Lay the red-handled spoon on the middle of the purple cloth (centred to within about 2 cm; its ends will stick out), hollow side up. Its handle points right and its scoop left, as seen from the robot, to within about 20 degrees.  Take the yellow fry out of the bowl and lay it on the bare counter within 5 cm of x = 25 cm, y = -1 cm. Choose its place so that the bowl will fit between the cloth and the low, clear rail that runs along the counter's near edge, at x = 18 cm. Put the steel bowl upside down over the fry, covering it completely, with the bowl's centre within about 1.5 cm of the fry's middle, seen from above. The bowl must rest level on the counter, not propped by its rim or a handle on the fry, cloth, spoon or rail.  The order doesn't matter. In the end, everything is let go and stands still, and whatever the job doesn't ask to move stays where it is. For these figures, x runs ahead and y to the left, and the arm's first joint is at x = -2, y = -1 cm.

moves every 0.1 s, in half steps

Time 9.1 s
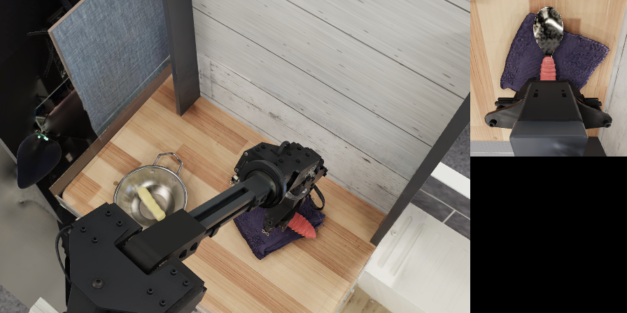C564 R512686316498600497441496419031

R497430506501504496500
R446444519502510498500
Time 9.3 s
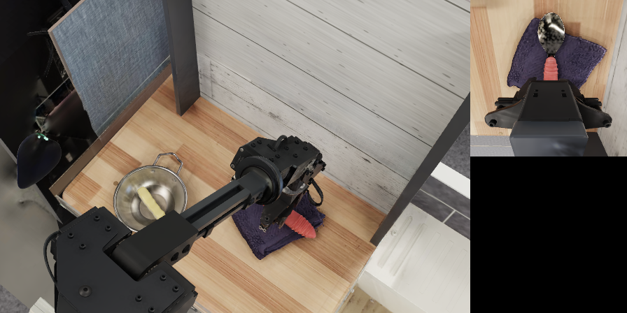C564 R511682316497600497441496420031

R403468531501518496500
R371490529500516498500
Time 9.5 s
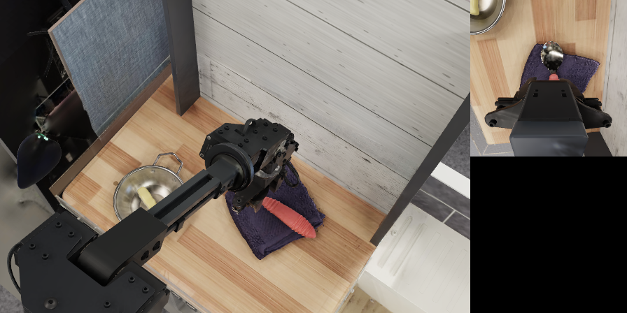C564 R500678320498600498432498427031

R360498522498514500500
R364496509500514498500
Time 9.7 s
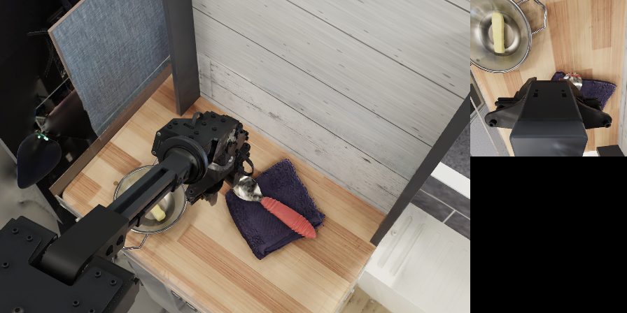C564 R487678322498600498426497432031

R367496499502514498500
R390498490502510498500
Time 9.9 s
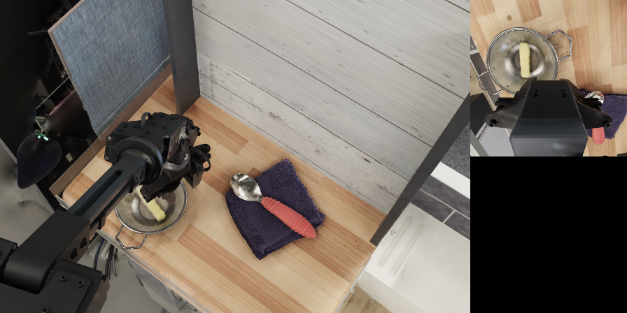C564 R474678321498600498422497437031

R412498487502506498500
R455498492
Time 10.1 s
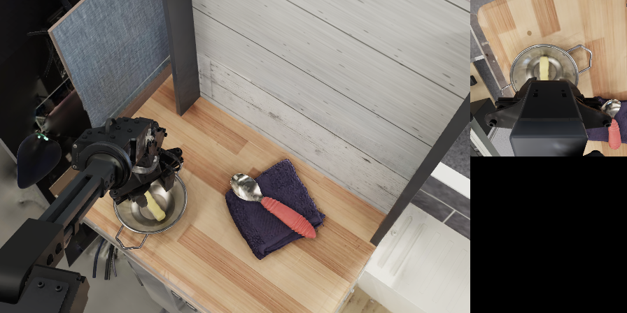C564 R467678320498600498421497439031

R483498496
hold
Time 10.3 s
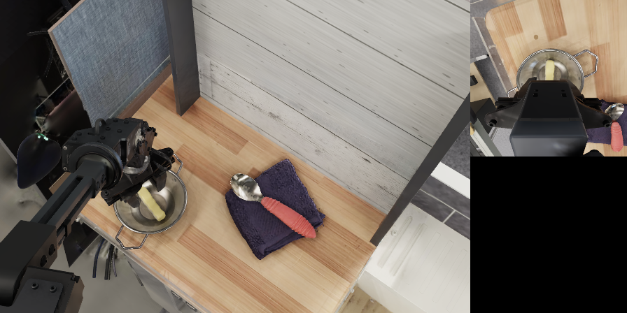C564 R466678320498600498421498438031

R501500496
R503500496
R504498498
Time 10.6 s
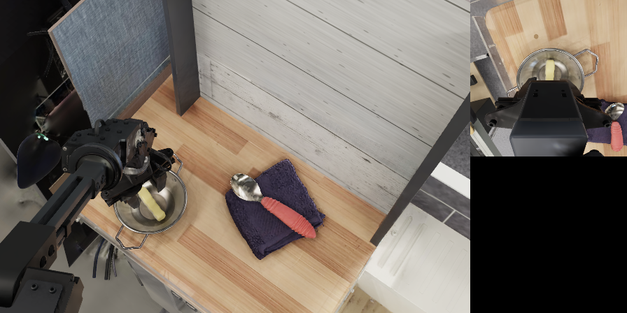C564 R466678320498600498422498438031

hold
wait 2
R502518498
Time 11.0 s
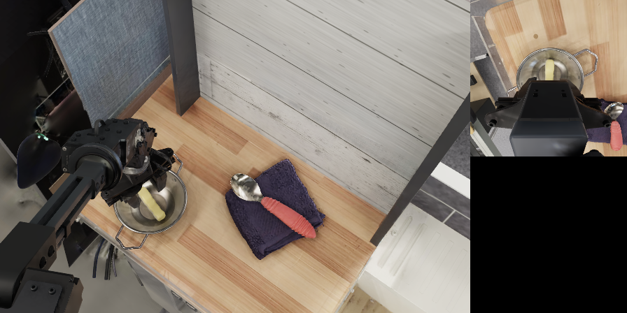C564 R466678320499600499421499438031

R504532498498502500500
R503536496
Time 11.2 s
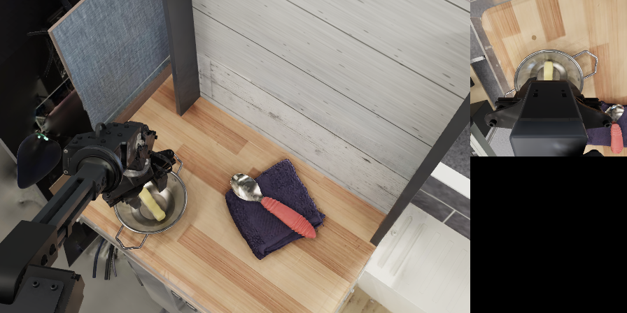C564 R466679321499600500421500438031

R501534494
R501528494
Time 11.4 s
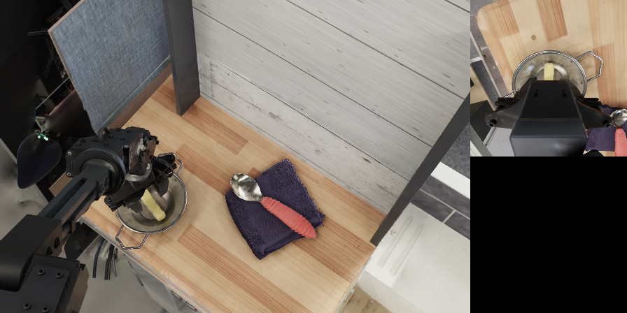C564 R466683320499600500421499438031

R501522496
R502520498
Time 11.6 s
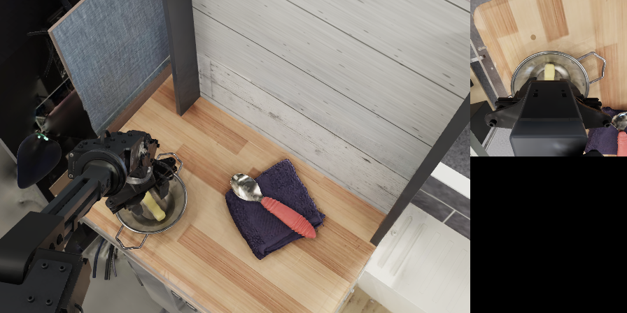C564 R466685320499600500421499438031

R502520498
R502520498
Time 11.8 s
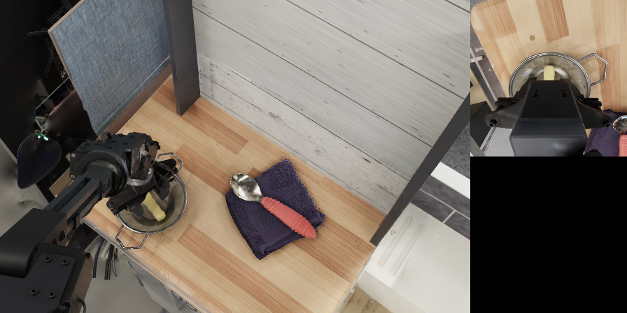C564 R466686320499600500421499438031

R501520496
R501514496
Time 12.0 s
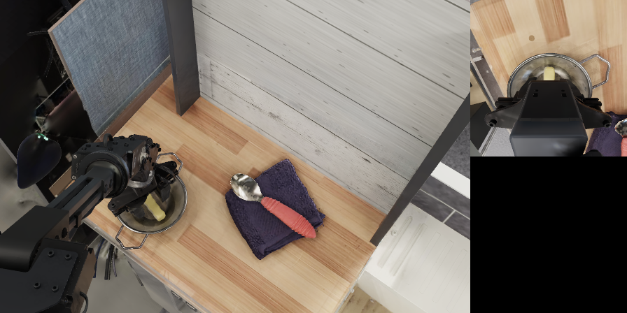C564 R466688320499600499421499438031

R501508496
R502504498
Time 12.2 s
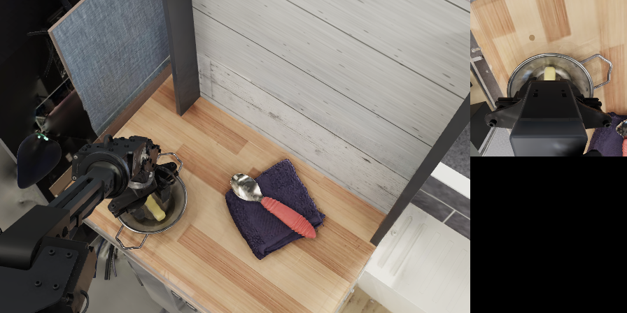C564 R466688320499600499421499438031

R502504498
R502504498
hold
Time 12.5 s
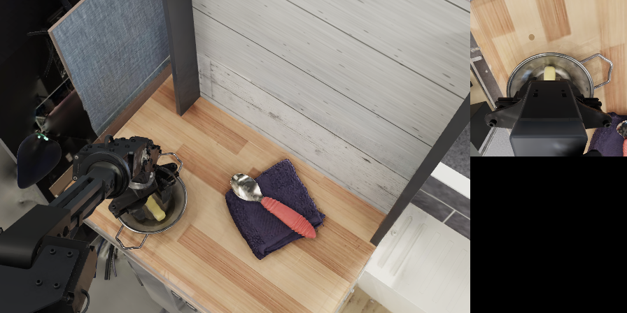C564 R466688320499600499421499438031

hold
hold
hold
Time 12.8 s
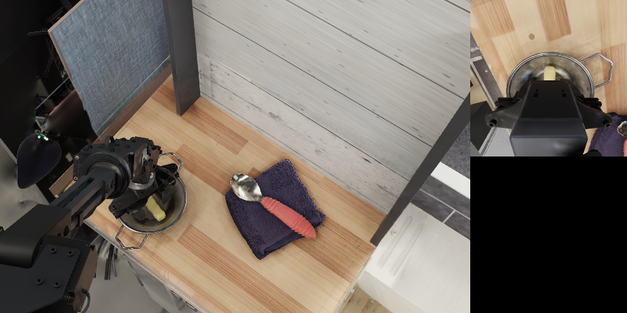C564 R466688320499600499421498439031

R500500500500502500469
R500500500498500500469
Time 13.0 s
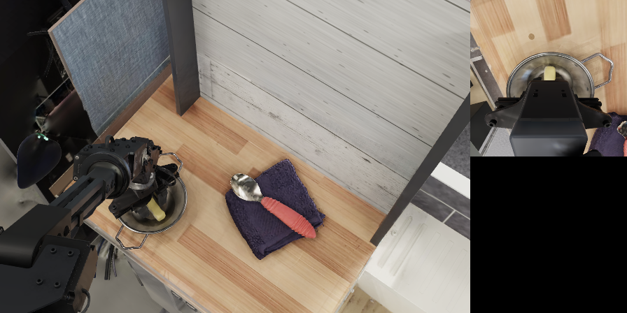C564 R466688320499600499421498439019

R500500502500500500482
R500500500500500500488
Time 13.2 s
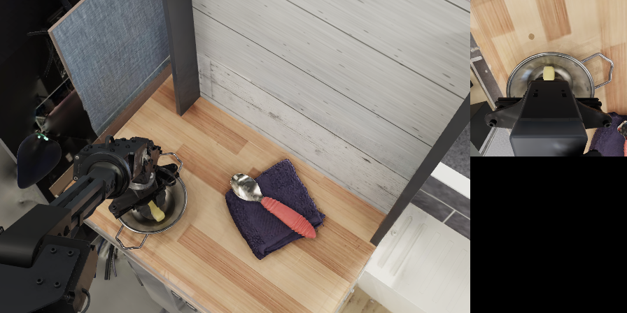C564 R466688320499600499421498439013

R500500500500500500488
R500500500500500500488
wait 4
R501466504
R501434508502500500490
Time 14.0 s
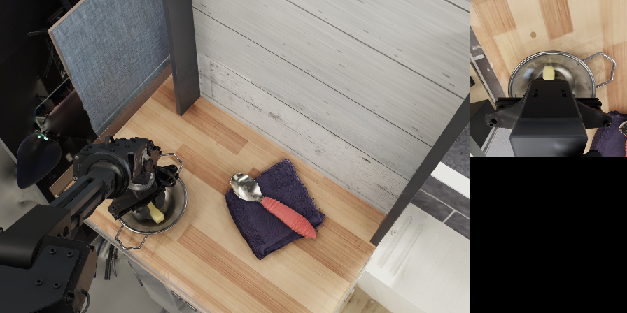C564 R466688319499600497421497439013

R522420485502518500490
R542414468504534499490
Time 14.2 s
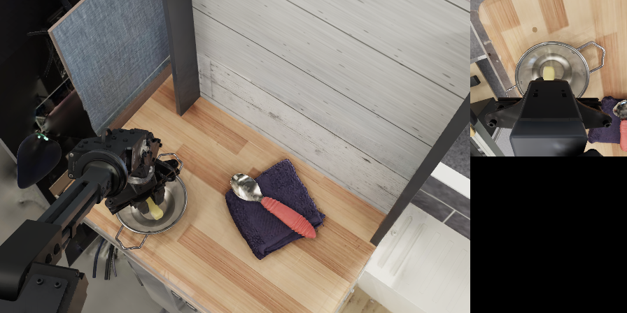C564 R468679317498600497417497444012

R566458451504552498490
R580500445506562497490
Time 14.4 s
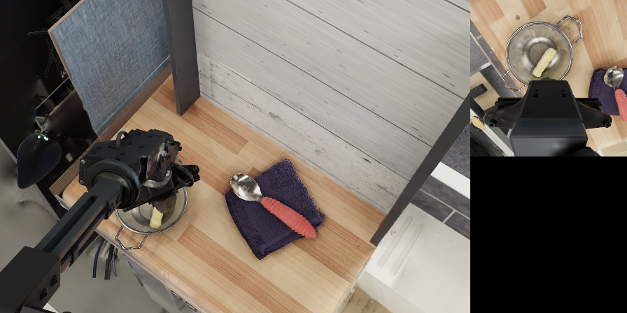C564 R474675313498600499408498461000

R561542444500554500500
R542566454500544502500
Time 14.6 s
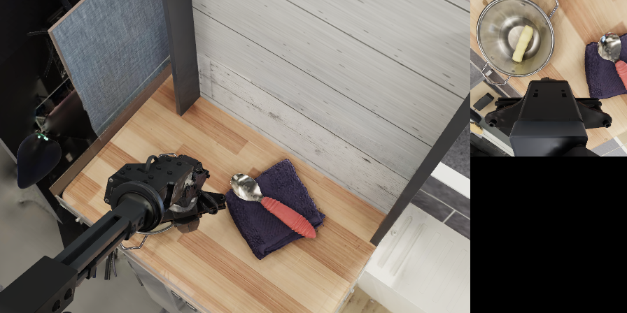C564 R480679308499600501402499478000

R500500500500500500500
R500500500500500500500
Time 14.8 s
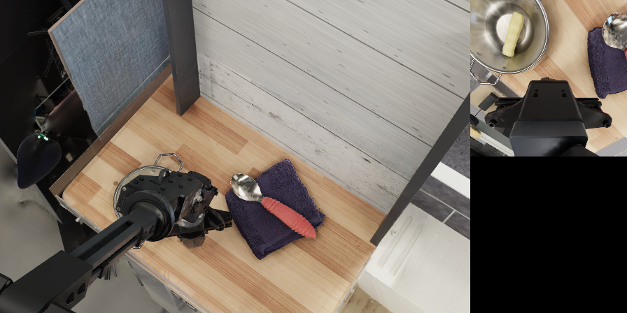C564 R481682306498600498402497481000

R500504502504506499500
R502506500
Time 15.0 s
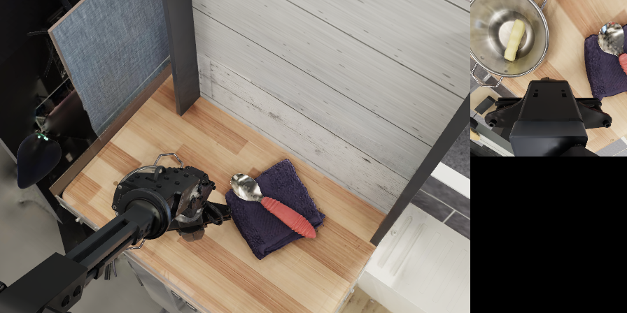C564 R481681307499600500402499481000

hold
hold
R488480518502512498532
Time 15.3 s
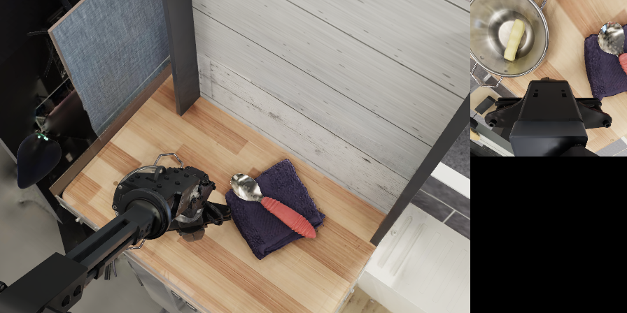C564 R481681307499600500401499484004

R476462535502522498532
R456474548500534500523
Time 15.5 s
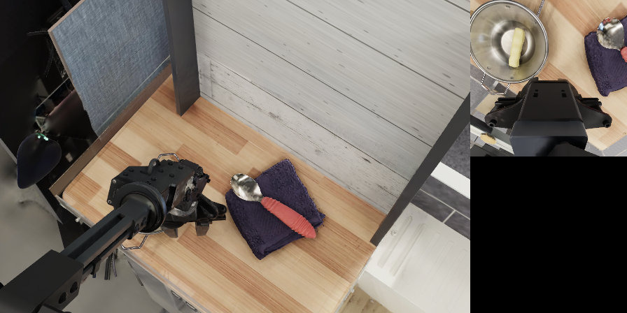C564 R478679310498600500400498498029

R439488560500542500505
R440498548498534500500
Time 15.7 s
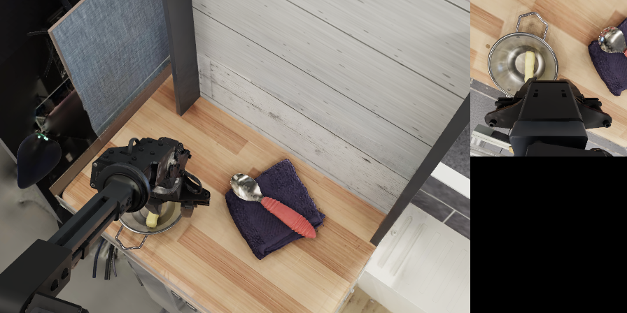C564 R473678316498600501401497515031

R446502537498524498500
R470498520498512498500
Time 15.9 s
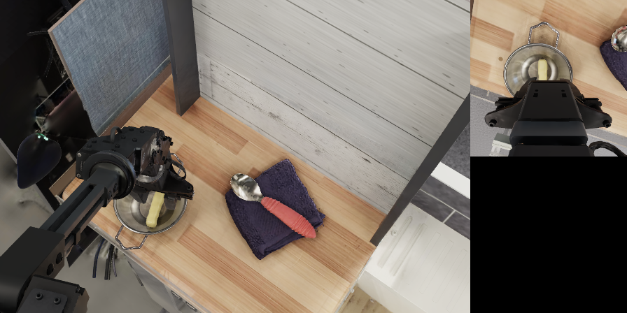C564 R468678319498600501403497524031

R485498510
R496496502
